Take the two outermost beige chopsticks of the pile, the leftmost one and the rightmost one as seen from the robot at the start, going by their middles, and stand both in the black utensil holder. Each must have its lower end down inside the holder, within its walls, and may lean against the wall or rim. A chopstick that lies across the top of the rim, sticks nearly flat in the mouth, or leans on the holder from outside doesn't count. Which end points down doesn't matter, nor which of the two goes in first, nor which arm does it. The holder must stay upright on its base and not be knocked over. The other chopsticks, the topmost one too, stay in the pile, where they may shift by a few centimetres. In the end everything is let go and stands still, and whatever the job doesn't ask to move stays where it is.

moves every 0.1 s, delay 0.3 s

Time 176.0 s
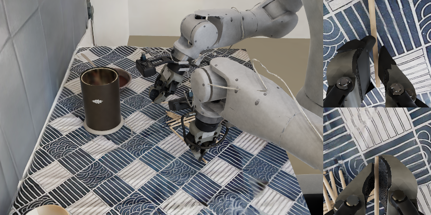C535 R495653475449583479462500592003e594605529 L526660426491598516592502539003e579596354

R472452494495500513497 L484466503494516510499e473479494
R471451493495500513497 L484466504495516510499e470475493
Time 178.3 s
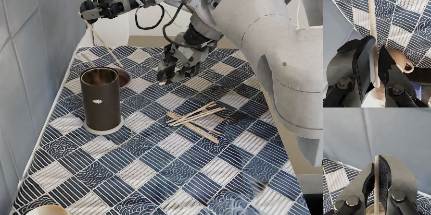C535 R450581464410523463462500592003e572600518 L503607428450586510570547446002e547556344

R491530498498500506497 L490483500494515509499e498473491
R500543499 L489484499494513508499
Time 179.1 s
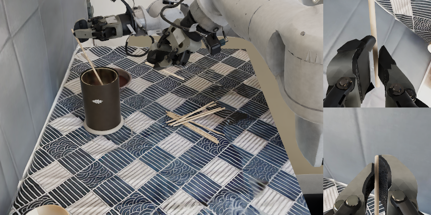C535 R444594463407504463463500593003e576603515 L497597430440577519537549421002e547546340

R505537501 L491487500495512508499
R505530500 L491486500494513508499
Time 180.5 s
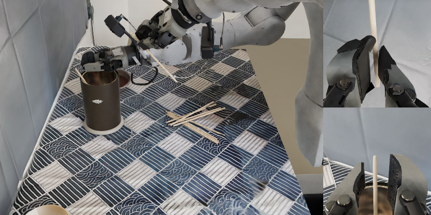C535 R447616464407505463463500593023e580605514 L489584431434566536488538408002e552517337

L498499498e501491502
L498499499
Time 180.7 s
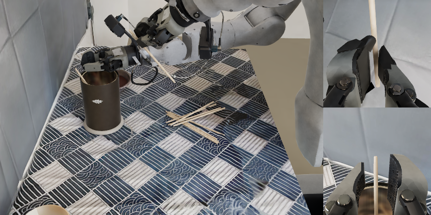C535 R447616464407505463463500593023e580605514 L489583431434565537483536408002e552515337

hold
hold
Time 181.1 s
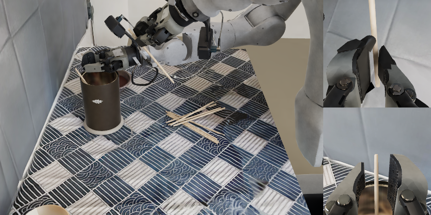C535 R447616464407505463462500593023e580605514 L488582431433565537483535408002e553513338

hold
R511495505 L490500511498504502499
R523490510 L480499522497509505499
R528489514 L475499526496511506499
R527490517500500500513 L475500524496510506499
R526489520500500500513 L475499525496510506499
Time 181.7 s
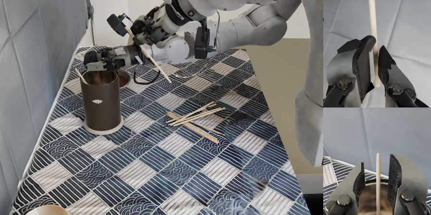C535 R450614465408505462462500593023e583606516 L486582434433563539478533408002e551512340

R525490521500500500508 L476500525496510506499
R524491523500500500530 L476501525496510506499
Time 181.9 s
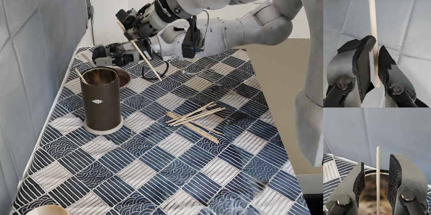C535 R455612467408505462462500593025e588607519 L480582440434562543469530410002e548511345

R523492525500500500529 L476502526495510506499
R522492526501501500517 L475501525495510506499
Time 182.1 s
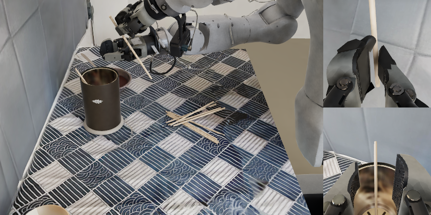C535 R461610471408505462462500593035e593607523 L475581445435560547461526412002e545510350

R521493526501500499531 L475501526496510506499
R521493526500500499529 L475501525496510506499
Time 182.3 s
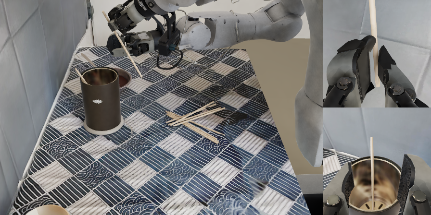C535 R465608475408504462462500592053e598606527 L470581451436558550453521414002e543510355

R521492527501501500518 L476502525495510505499
R522492527501500500532 L475503524495510506499
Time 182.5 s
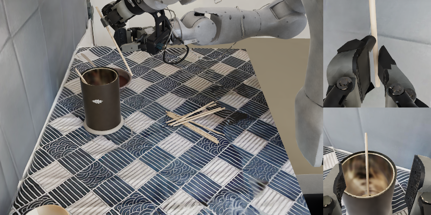C535 R470606480408505462462500593068e603606531 L465581456437557553446516418002e540510361

R523492528500500500529 L475503525496510506499
R520493527501500500518 L479505521496508505499
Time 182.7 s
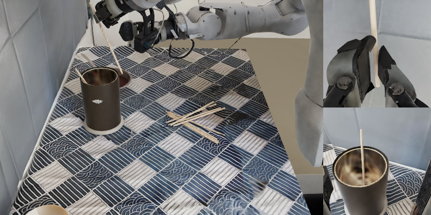C535 R474604485407505462462500593090e608604535 L460581462439556556439512422002e538511367

R511497515 L486518514497505504499
R503499506e505500499 L493532509498504502499
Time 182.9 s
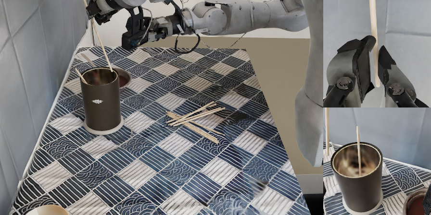C535 R478602491407505462462500593110e612602538 L455581467441555559432506427002e537512373

Re502502495 L498531504499503500499
L500530500
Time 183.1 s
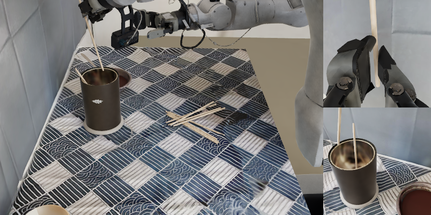C535 R482601495408505462462500593120e616600541 L451582471442554561428502430002e535515378

L501533499
L505541498
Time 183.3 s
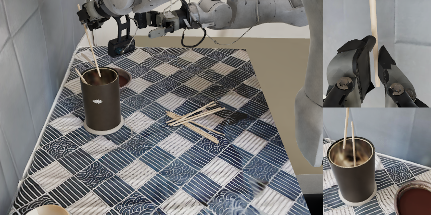C535 R482601496408506462462499592120e617600541 L450589473443554562426501432002e534519381

L504526499
L503526498
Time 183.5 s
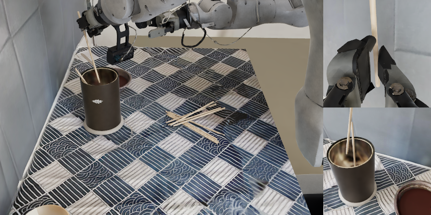C535 R482601496408505462462499593120e617600541 L450594473443553563426500432002e533522382

L502528499
L505534498
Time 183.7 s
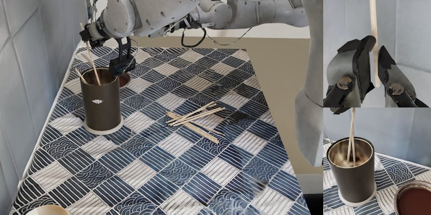C535 R482601496408505462462499593120e617600541 L451601473443554563426501433002e533526383

L504523499
L502517499
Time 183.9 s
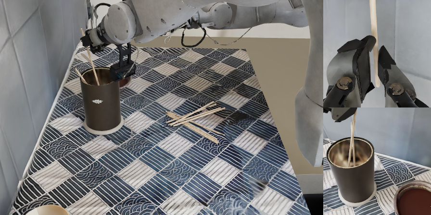C535 R482601496408505462462499593120e617600541 L451605472443553563426500432002e533529383

L502516499
L503516499
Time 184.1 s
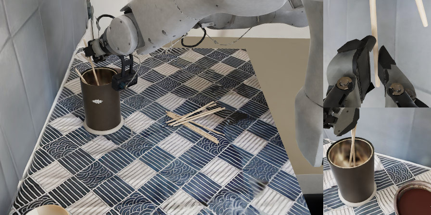C535 R482601496408505462462499593120e617600541 L452611472443554562426501433002e532533384

L502512500
L502509500
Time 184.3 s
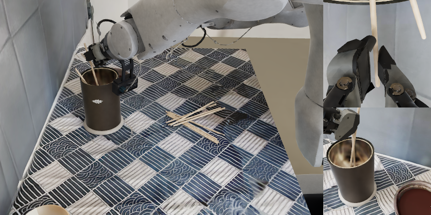C535 R482601496408505462462499593120e617600541 L452614472443554562426500432002e532535385

L502509500
L502509500
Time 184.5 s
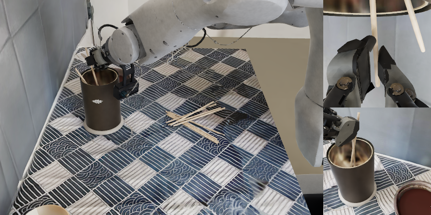C535 R482601496408505462462499593120e617600541 L452617472443554562426501432002e532536385

L501508500
L501508500
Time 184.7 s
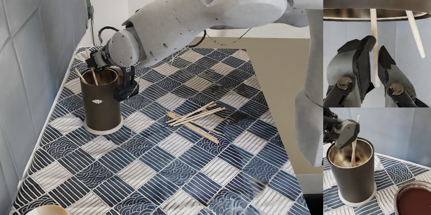C535 R482601496408505462462499593120e617600541 L452618472443554562426501432002e533538386

L502506500
L502504500500500500523
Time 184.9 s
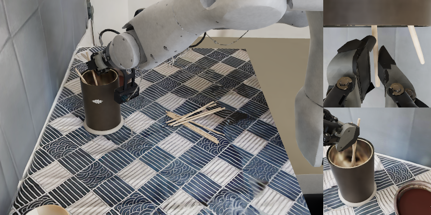C535 R482601496408505462462499593120e617600541 L452620471443554562426501432002e533539386

L501503500500500500523
L502503500499501500517
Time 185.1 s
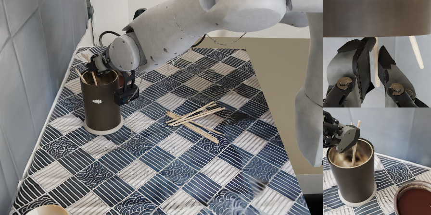C535 R482601496408505462462499593120e617600541 L452621471443554562426501432002e533539386

L501502500
hold
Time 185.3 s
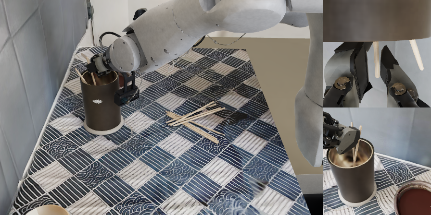C535 R482601496408505462462499593120e617600541 L452621471443554562426501432014e533540386

hold
hold
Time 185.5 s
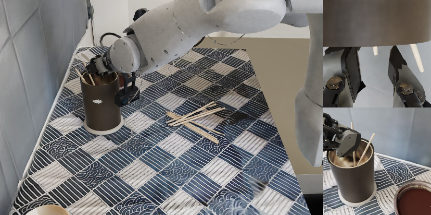C535 R482601496408505462462499593120e617600541 L453622471443554562426500433023e533540386

hold
L508489492
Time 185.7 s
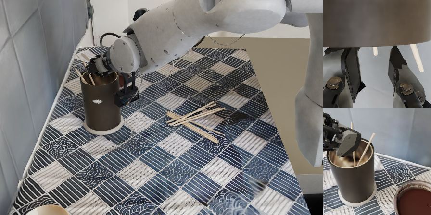C535 R482601496408505462462499593120e617600541 L453622471443554562426500433024e533540386

L515478483
L517470479501500500510
L519470479501500500510
L520471478500500500540
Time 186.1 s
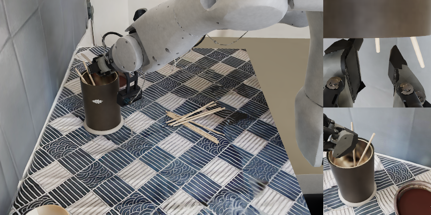C535 R482601496408505462462499593120e617600541 L455620469444554562426500433024e533537383

L521471476500500500540
L521470475500499500540
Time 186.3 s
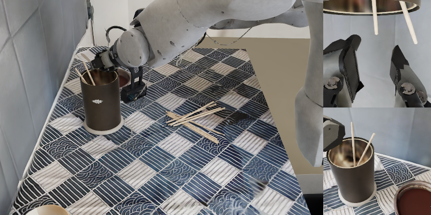C535 R482601496408505462462499593120e617600541 L459614465444554562426500433030e533530377

L522470475500500500540
L513482486501500500540
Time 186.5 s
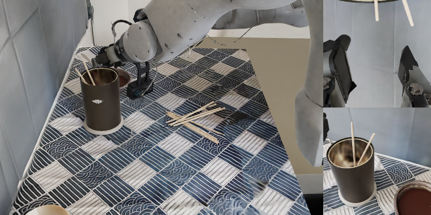C535 R482601496408505462462499593120e617600541 L463608460444554562426500433054e534524371

L503494495500500500531
L501500500500500500515
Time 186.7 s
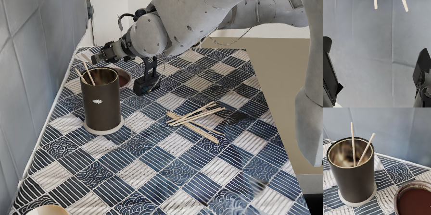C535 R482601496408505462462499593120e617600541 L467603455444554562426500433083e537518365

L500500500500500500505
hold
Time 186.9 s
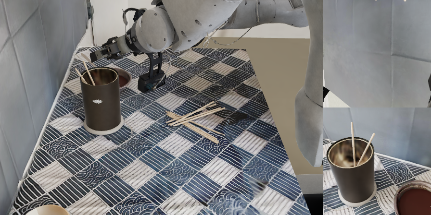C535 R482601496408505462462499593120e617600541 L469600453444554562426500433111e538515362

hold
hold
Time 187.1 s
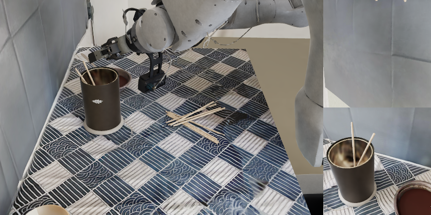C535 R482601496408505462462499593120e617600541 L469600453444554562426500433120e538515362

hold
hold
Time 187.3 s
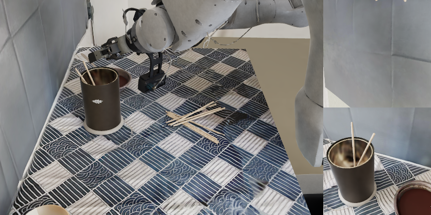C535 R482601496408505462462499593120e617600541 L469600453444554562426500433120e538515362

hold
hold
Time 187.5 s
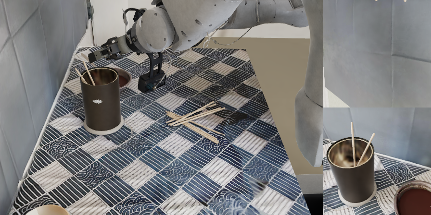C535 R482601496408505462462499593120e617600541 L469600453444554562426500433120e538515362

hold
hold
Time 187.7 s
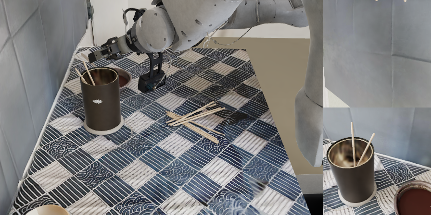C535 R482601496408505462462499593120e617600541 L469600453444554562426500433120e538515362

hold
hold
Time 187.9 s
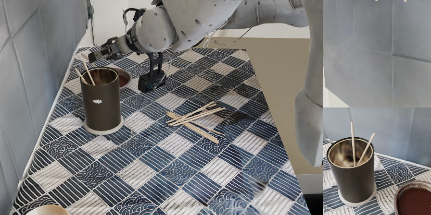C535 R482601496408505462462499593120e617600541 L469600453444554562426500433120e538515362

hold
hold
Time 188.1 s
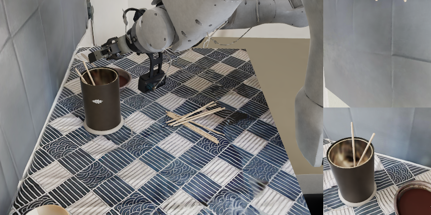C535 R482601496408505462462499593120e617600541 L469600453444554562426500433120e538515362

done
